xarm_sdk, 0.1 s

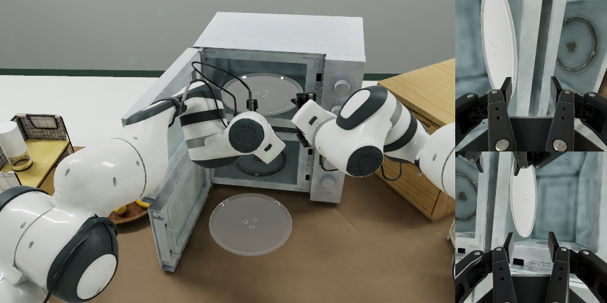R 660 -70 386, 91 34 -25, 25 4 97, 50. L 683 42 323, 86 0 -51, -51 -4 -86, 50. Camera -266 -16 967, 78 11 -61, 11 -99 -4
right.set_servo_cartesian([660.2, -70.3, 385.8, 104.4, -2.6, 109.9])
right.set_gripper_position(488)
left.set_servo_cartesian([682.6, 41.7, 323.2, -120.4, -1.8, -88.7])
left.set_gripper_position(490)

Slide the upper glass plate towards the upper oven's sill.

right.set_servo_cartesian([665.7, -64.4, 391.2, 104.6, -3.4, 110.9])
right.set_gripper_position(493)
left.set_servo_cartesian([722.7, 37.7, 318.0, -119.9, 0.1, -89.1])
left.set_gripper_position(495)
